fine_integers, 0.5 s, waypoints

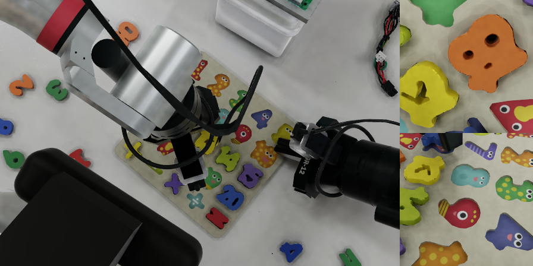R 326 -96 20, -11 82 -57, 99 14 0, 0. L 273 64 26, 9 -10 -99, -75 65 -14, 38. Camera 148 -45 826, 15 10 -98, 54 -84 0
32560,-9605,1989,-15078,-17279,-7920,0,27328,6434,2636,-12817,28179,-2058,3772

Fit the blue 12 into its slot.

32459,-9819,1699,-15179,-17311,-7832,0,27215,6546,2214,-12713,28156,-2089,2670
